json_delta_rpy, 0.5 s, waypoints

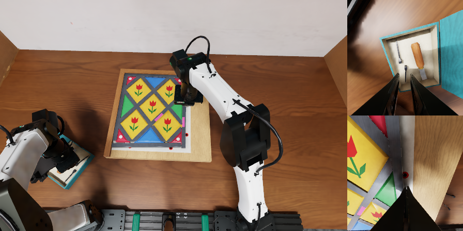R 414 -62 93, 5 -3 -100, -6 -100 3, 0. L 185 359 61, -10 10 -99, 71 71 0, 20. Camera 48 -1 751, 43 -1 -90, 1 -100 2

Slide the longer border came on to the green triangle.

{"right": {"position": {"x": -44.2, "y": -17.5, "z": 20.2}, "rotation": {"roll": 1.0, "pitch": -2.8, "yaw": 1.5}, "grip": 0.01}, "left": {"position": {"x": -0.2, "y": -0.1, "z": 0.0}}}
